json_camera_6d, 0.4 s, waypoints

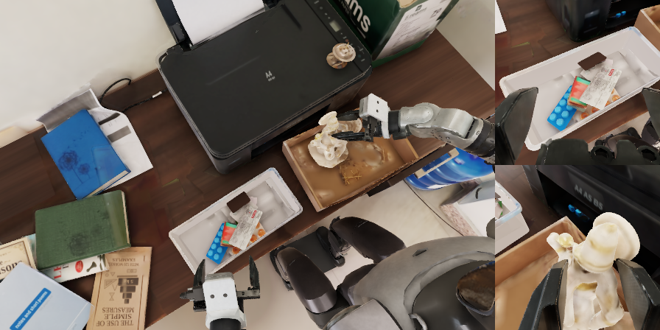R 208 -88 688, -83 1 56, 18 -94 29, 37. L -39 183 554, -2 -63 78, 100 -6 -3, 81. Camera 763, -1 -28 -96
{"right": {"position": [0.208, -0.088, 0.688], "rotation": [-0.532, -0.347, -0.772, 0.185, -0.938, 0.294], "gripper": 0.037}, "left": {"position": [-0.039, 0.183, 0.554], "rotation": [-0.066, -0.778, -0.625, 0.998, -0.064, -0.026], "gripper": 0.081}}

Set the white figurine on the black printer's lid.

{"right": {"position": [0.205, -0.093, 0.681], "rotation": [-0.501, -0.343, -0.795, 0.181, -0.939, 0.291], "gripper": 0.000}, "left": {"position": [-0.039, 0.183, 0.554], "rotation": [-0.066, -0.778, -0.625, 0.998, -0.064, -0.025], "gripper": 0.081}}
